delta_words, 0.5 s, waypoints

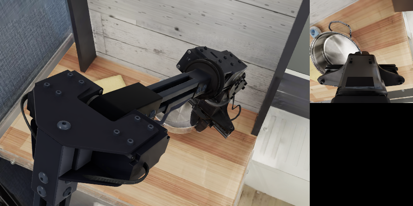R 73 560 342, -13 99 11, 67 17 -72, 5. Camera 617, 0 83 56, 100 0 0

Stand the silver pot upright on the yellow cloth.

R left 117 down 1 away 34 tipaway 1 ccw 1 close 5
